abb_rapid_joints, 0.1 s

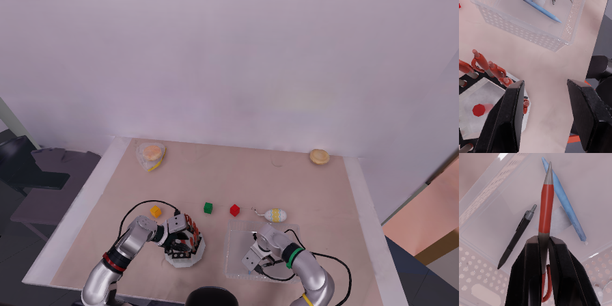R joints -117 -60 116 2 22 -8 69, 294 -138 94, 1 -1 -100, 68 73 0, 8. L joints -87 83 -54 -3 -61 55 -69, 280 123 199, 9 -69 -72, -93 -32 19, 36. Camera -46 -31 991, 68 3 -73, 6 -100 1
T_ROB_R: MoveAbsJ [-116.7,-60.0,115.5,1.9,22.0,-8.2,68.5], vmax, fine, tool0;
T_ROB_R: g_MoveTo 7.8;
T_ROB_L: MoveAbsJ [-86.9,82.6,-54.5,-2.9,-60.7,54.7,-69.3], vmax, fine, tool0;
T_ROB_L: g_MoveTo 36.0;

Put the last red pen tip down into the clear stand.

T_ROB_R: MoveAbsJ [-121.9,-57.2,113.6,-4.1,17.5,-6.0,67.1], vmax, fine, tool0;
T_ROB_R: g_MoveTo 0.0;
T_ROB_L: MoveAbsJ [-89.8,77.7,-55.4,1.2,-62.1,61.3,-70.5], vmax, fine, tool0;
T_ROB_L: g_MoveTo 36.5;
